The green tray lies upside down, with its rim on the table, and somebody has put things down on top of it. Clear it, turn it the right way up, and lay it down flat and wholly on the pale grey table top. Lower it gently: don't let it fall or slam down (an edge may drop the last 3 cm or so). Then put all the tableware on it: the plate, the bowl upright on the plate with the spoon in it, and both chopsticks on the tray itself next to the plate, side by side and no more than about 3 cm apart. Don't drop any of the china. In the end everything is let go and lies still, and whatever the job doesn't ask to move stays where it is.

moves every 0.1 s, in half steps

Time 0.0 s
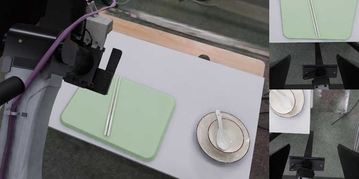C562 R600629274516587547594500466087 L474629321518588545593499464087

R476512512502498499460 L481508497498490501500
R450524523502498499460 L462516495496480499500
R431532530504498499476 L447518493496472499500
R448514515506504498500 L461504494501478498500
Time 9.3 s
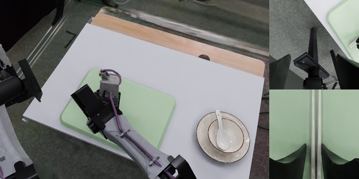C562 R478701335510573568599501484019 L423649314484595526586500551087

R503504497496500501474
R494504491496498501490
R496504491496498501490
R494504493496498501490
R494504493
R493502496
R495502495
R495502497
R495502497
R495500497
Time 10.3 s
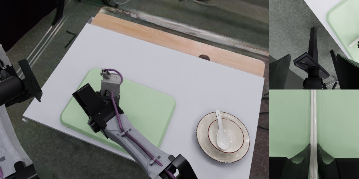C562 R479701336510573567599501484011 L423649314484595526586500551087

R495500497
R496500499
R496500499
R496500501
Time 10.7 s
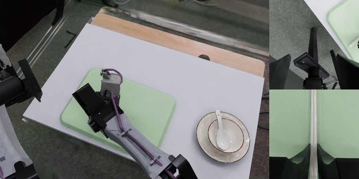C562 R479701335510574567599501484011 L423649314484595526586500551087

hold
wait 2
R500472500
R506444498
R514418505
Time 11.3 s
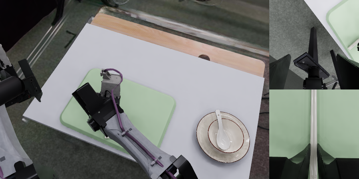C562 R479700332510578562599498486011 L423649314484595526586500551087

R521396515509500504490
R523388523516500504490
R537370532518500506490
R550350535522498505490
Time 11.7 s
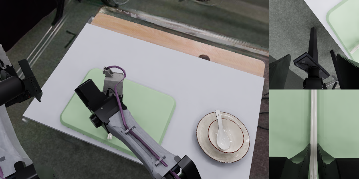C562 R482696331510580559599498487011 L423649314484595526586500551087

R542360535524500506490
R549360531521498503490
R538394521518498499490
R557410520516498498490
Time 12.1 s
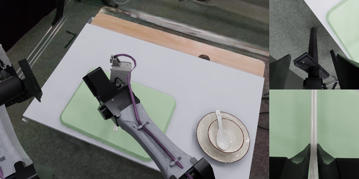C562 R488686334507579561599500488011 L423649314484595526586500551087

R574410524516496498490
R594400527518496499490
R575402526518496499490
R574412524518496499490 L526512497498496499500
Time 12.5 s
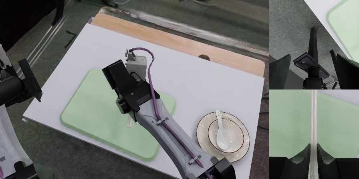C562 R499681336506579561599501489011 L423649314484595526586500551087

R576428522518492497490 L555524496497494497500
R587438517515490496490 L578536490495488495500
R577436517515494496490 L565532487492488494500
R580432521515494496490 L562534486492484494500
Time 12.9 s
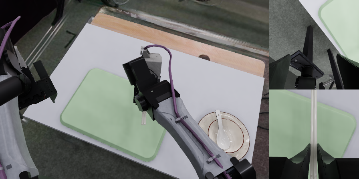C562 R510681338503579561600502492011 L433652315485596526585499552087

R580432521518492497490 L566540485491482496500
R590436520517492495490 L582546483490482494500
R577436517517494495490 L561536486493484496500
R577436517517494495490 L559536487493482498500
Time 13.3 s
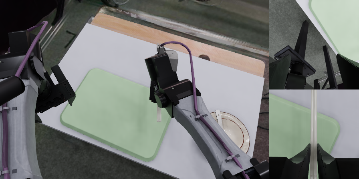C562 R521680340501579561600502495011 L444657314487597522583499556087

R579438517517492495490 L564540485491482498500
R591438518515490496490 L580546481489482497500
R577438517517492495490 L558536483491482498500
R577438517517492494490 L556536485493480498500
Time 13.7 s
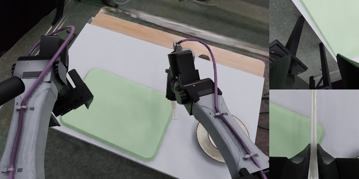C562 R533680342499579561600503498011 L455661313488597519580499559087

R579440517517490494490 L562540486493480498500
R585440517517490494490 L576546482491482496500
R574438516519492493490 L558538483491482498500
R577438517519492493490 L556540484489480499500
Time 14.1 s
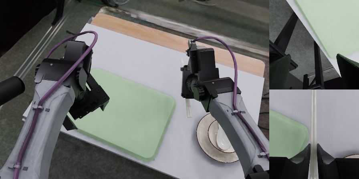C562 R544680344497579561600503501011 L466665312489598517577497563087

R579438517517490494490 L562546484488480501500
R587440519517490494490 L574554483485482500500
R574438516519492493490 L554550484486482502500
R573438518519492493490 L553550482486482502500
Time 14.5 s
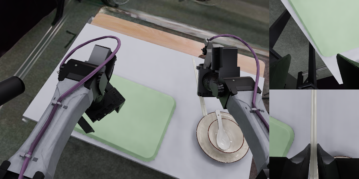C562 R556680345495579561600504504011 L477669312490598515574497567087

R575440520519490493490 L561550482486482502500
R585440524518490491490 L574556481484482500500
R574440524518492491490 L553550480486484502500
R573450527518492491490 L555548480485482500500
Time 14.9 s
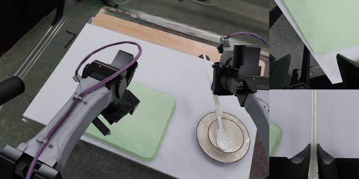C562 R567678346492578562600505507011 L488674312491599512570498571087

R575466526516490490490 L562548478485482500500
R586480527514490490490 L576556476484484500500
R573484527512492491490 L559546479485486500500
R566502524512492491490 L560540483487484499500
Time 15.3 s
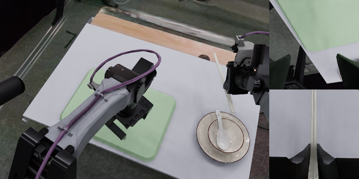C562 R578679348490577563599505510011 L498680310491599507567501575087

R558514526512490491490 L567540487489482499500
R563526527512490489490 L583544487489484497500
R556522518508494490490 L563534488491486498500
R550524516508496490490 L563532488491484498500
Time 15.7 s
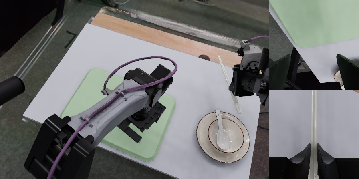C562 R585686350488576564599505513011 L509685309492600503563502578087

R544522518510496489490 L571534488491484496500
R543528516508496490490 L583540487489484497500
R539530506504496491490 L562536484489486499500
R530520503502498491490 L554534486489486499500
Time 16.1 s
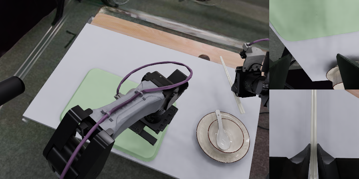C562 R589691352487575565599504515011 L520689308494600501558503581087

R521504503504498491490 L548532487492488500500
R516494504506500492490 L548534487492490500500
R516492504506500492490 L540532486492492500500
R516494504506500492490 L531528486492492500500
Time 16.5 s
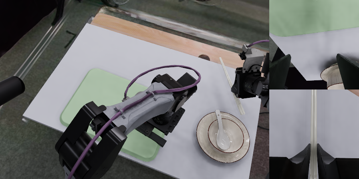C562 R589691352486575565599504516011 L526693308496600499555503583087

R517492504506500490490 L522528488492494502500
R516492500504502493490 L515530488492496502500
R515490500502502493490 L511532487493498504500
R511488501503502495490 L507532486493498504500
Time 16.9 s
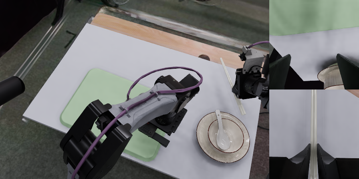C562 R590692352488575565599502517011 L529695309497600499554503584087

R507484502 L506534484493500504500
R505484503 L504536484493500504500
R503484503 L499532480493500506500
R503486503 L494530479491500506500
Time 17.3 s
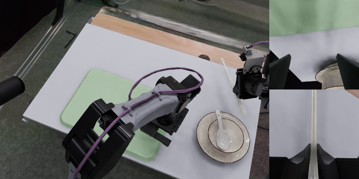C562 R591693352489575565599501516011 L530696309498600500554501584087

R501486502 L492528477491500506500
R501486502 L492528477491500506500
R501486502 L490528476490500509500
R501488502 L490528476490500509500
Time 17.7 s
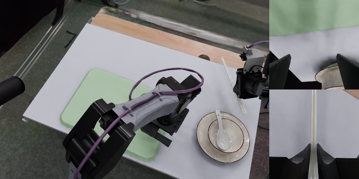C562 R591692352489575566599501516011 L531697309498600500554501584087

R500488500 L490524478491500506500
R498492501 L494516485495498503500
R498496501 L496506493
L499502496
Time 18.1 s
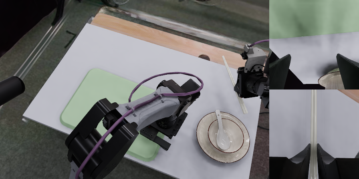C562 R591690352489574567599500516011 L530699307496600497553505585087

hold
hold
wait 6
L501514502
L501528502
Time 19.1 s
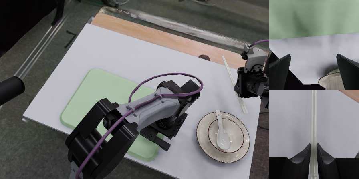C562 R591690352489574567599500516011 L530700307496600497553505585087

L498538501
L496542501
L491528504
L484514508
